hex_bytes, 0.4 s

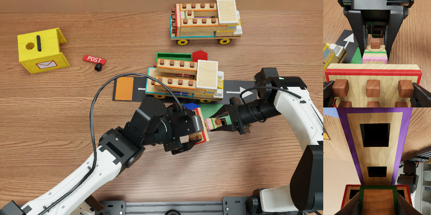R 153 753 221, -83 55 -14, 23 10 -97, 31. L 90 712 202, 82 50 26, 24 11 -97, 77. Camera 908, 1 94 34, 100 -1 0

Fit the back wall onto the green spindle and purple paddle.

8077F780080380B7F1CEC7EC80F81F800800800531
